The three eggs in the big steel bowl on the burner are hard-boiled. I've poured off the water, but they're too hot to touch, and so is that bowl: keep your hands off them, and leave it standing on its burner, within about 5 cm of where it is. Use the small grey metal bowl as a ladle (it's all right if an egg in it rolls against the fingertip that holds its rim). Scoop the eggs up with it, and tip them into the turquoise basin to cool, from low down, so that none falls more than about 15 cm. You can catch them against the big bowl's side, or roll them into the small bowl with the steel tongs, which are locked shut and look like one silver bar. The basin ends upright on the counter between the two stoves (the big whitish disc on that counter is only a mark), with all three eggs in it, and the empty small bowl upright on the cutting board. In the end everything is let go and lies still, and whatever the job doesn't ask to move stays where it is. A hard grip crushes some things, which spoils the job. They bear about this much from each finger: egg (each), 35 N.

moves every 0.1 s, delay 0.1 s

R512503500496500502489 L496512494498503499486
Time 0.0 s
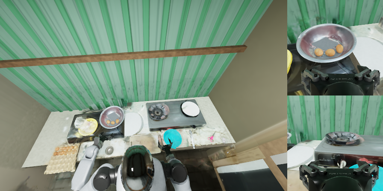C550 R550789350482527595598499519102e578734196 L404790368514560579598500483102e379739219

R524506499492500505489 L491523489496506497486
R531505499491500505482e529487505 L483531486494506497477e481469504
R532505499490500505488e529487506 L482532485494506497484e479468508
R527504499491500503493 L485529486495505498490
R528503499492500503488 L484530486495505497484
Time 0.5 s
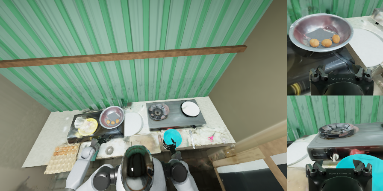C550 R562792349480539590598512517082e587731198 L400801363526564573596493472076e373729221

R530505499490500505489 L486532485494506497486
R531506499491500504492 L484531485494505498491e487486514
R531505499492500504487 L486530485495506497484e487488516
R533507498490501505489 L485533484494507497486
R531506500491501504493 L484531485494505497490
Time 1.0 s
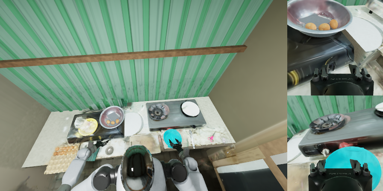C550 R576794348475552582596525514065e595728201 L395816356539567563591484461054e368724227

R530506501491500504488 L484529487495505497484
R533506501490500505489 L485531486495506497486
R532505501492501504492e533481518 L484529487495505498490
R532506501491501504492e537475520 L484529486495506498489
R530511498489500505493 L485530486495506497491
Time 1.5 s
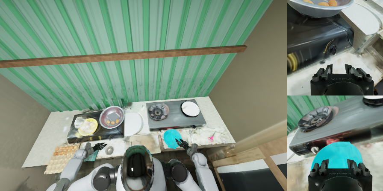C550 R590797348470562572593536508050e606724208 L390830349550570552584475453034e363723237

R530509501491500504495 L484528487495505498494
R519506501495500502500e523478516 L489517492497503499500
R514504503497501502500e524473518 L491513495498502499500
R512510499494500502500 L494514494497503498500
R514509501495500501500 L492514494497502499500
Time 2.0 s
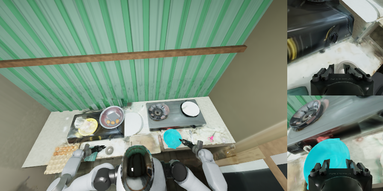C550 R600801349465568564590543503044e619715217 L385840344557570543579469447027e363729245

R511505502496500502500e516481517 L493511496498501499500
R508504502497500502500e517476518 L495509496499501499500
R507506500497499500500 L496508496499501499500
R506505499497500501500 L496507496499502499500
R506503501e510485513 L497507497
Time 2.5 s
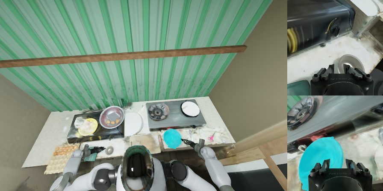C550 R605803350463571560589546500044e626708225 L383845341559570539576465446027e364734248

R506503502498500501500e511482515 L496507497499501500500
R504504499 L498505497
R503502499 L498502500
hold
hold
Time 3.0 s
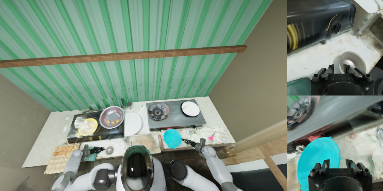C550 R607804350463572559588547499044e629704229 L382847340560571537576465445027e365736249

hold
R498507505 L507504500
R497513510 L512506501
R494516513 L515509503499501499500
R493517514 L514511506
R492515512e511498524 L510510506
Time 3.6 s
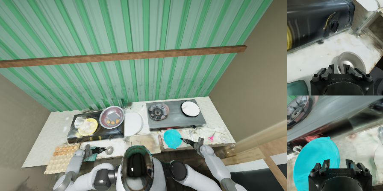C550 R605809354463572559588547499044e631705235 L387850341561571536575464444027e366738250

R494512510e509496522 L507509504
R496510506 L505507504
R497509504 L505506504
R498504503499500500460 L502504502500499500474
R499501502499500500460 L500502500500499500474
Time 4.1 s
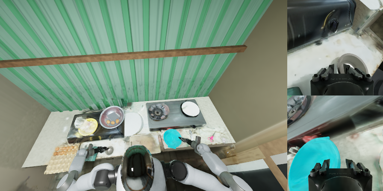C550 R602815358462572558588547499038e635705243 L390854343561570536575464445021e368743251

R501499502500501500468 L499500500500500500484
R501499501501500500488 L499500500500500500493
R500499501501500500491 L499500500500500500493
R500500501500500500491 L500500500500500500493
R501500501500500500491
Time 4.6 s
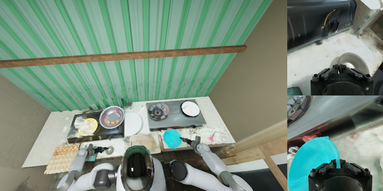C550 R602815358463572558588547499010e634704242 L390854343561570537575464445008e368741250

R490487490 L499483500502499504493
R479475479 L499467501504499507493
R470475478500498501491 L504460502504501506493
R468481483501497501491 L508464503504501505493
R469484485501497500491 L506468500504501505493
R479490489 L506478500503501503493
